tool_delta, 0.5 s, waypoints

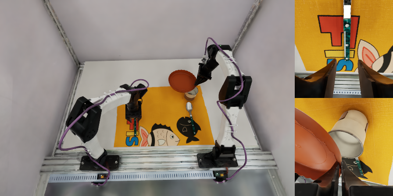R 287 779 619, -33 94 7, 91 34 -25, 4. L -86 842 405, -1 100 10, 100 1 4, 35. Camera 916, -1 83 55, 100 1 0

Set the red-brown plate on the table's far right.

R605589490500528577496 L500500500500500500501
